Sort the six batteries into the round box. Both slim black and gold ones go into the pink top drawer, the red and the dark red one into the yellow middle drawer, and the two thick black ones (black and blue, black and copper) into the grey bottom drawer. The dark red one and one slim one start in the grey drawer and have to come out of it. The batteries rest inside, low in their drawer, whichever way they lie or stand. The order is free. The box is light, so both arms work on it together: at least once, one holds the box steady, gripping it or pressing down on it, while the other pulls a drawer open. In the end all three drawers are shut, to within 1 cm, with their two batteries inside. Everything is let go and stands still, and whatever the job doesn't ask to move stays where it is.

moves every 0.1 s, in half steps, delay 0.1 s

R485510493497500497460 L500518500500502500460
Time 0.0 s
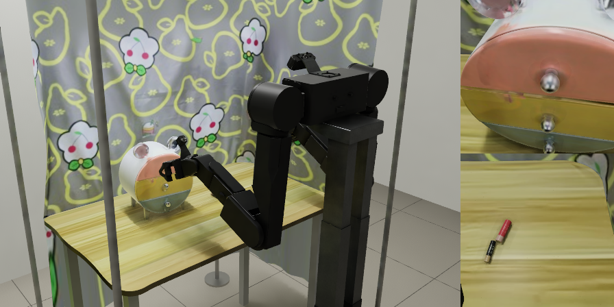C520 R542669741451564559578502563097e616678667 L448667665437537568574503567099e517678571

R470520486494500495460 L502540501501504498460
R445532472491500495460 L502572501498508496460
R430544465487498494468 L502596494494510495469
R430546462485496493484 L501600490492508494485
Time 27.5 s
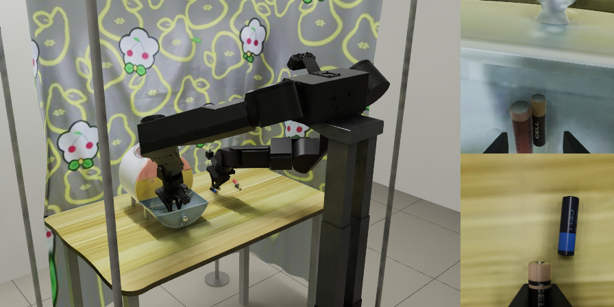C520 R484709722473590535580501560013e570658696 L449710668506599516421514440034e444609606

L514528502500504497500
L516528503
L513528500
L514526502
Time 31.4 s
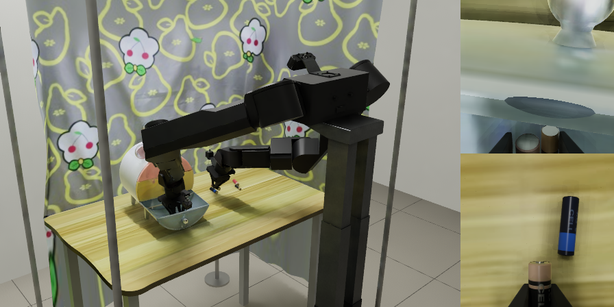C520 R484709722473590535580501560013e570658696 L451717668511599511421515441028e446613609

L494492508500500500490
L494492508500500500490
L496494507502500501495
L498494509
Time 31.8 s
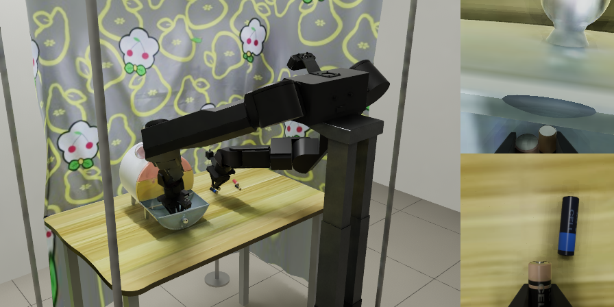C520 R484709722473590535580501560013e570658696 L451717668511599510421515440023e446613610

L500496506
L502496504500500500506
hold
hold
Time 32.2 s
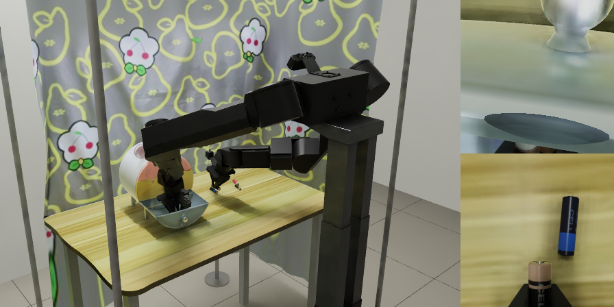C520 R484709722473590535580501560013e570658696 L451716668511599510421515440023e446613610

hold
hold
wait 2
L498488499
L498474496
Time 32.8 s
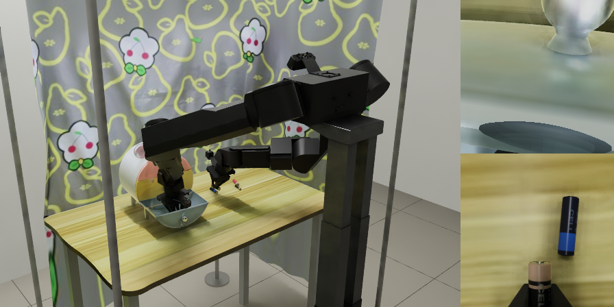C520 R484709722473590535580501560013e570658696 L451716668511599510421514440023e446612610

L495450493504502501500
L489434491507500504500
L475434487508498506500
L476444488509498505500
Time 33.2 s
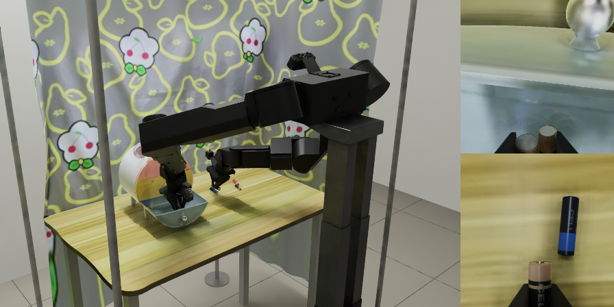C520 R484709722473590535580501560013e570658696 L452708668510599511420515442023e445608608

L488468493
L491482495
L485488496
L484490497
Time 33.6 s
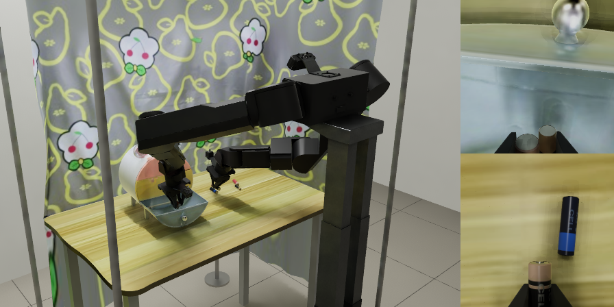C520 R484709722473590535580501560013e570658696 L452704667510599513420516442023e443605604

L484490497
L483490496
L484490497
L489492501
L496494505
